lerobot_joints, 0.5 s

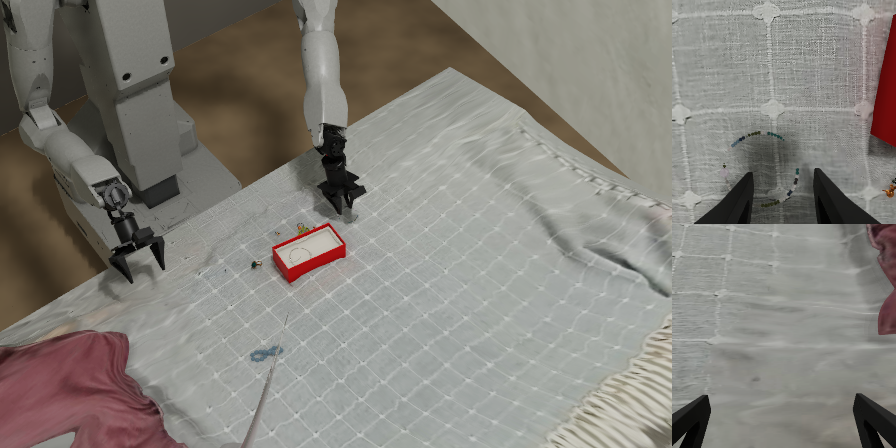R joints 5 -11 -1 104 0 -48 1, 596 -301 121, 77 -9 -63, 2 -99 17, 89. L joints 61 44 -90 -73 113 36 -36, 689 273 58, 33 0 -95, 0 -100 0, 36. Torso joints -476. Base. Camera 1935 -731 1817, -52 41 -75, 62 79 0
{"right_j1.pos": 4.9, "right_j2.pos": -10.5, "right_j3.pos": -0.7, "right_j4.pos": 103.7, "right_j5.pos": -0.1, "right_j6.pos": -48.3, "right_j7.pos": 0.9, "right_grip.pos": 99, "left_j1.pos": 60.9, "left_j2.pos": 44.4, "left_j3.pos": -90.1, "left_j4.pos": -73.0, "left_j5.pos": 112.8, "left_j6.pos": 35.9, "left_j7.pos": -35.8, "left_grip.pos": 40, "t1.pos": -475.9, "forward.pos": 0.0, "left.pos": 0.0, "turn_left.pos": 0.0}

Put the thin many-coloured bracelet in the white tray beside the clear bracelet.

{"right_j1.pos": 4.9, "right_j2.pos": -10.5, "right_j3.pos": -0.7, "right_j4.pos": 103.7, "right_j5.pos": -0.1, "right_j6.pos": -48.3, "right_j7.pos": 0.9, "right_grip.pos": 99, "left_j1.pos": 60.5, "left_j2.pos": 44.0, "left_j3.pos": -90.3, "left_j4.pos": -72.5, "left_j5.pos": 112.4, "left_j6.pos": 35.2, "left_j7.pos": -35.4, "left_grip.pos": 41, "t1.pos": -475.9, "forward.pos": -0.1, "left.pos": 0.1, "turn_left.pos": 0.0}
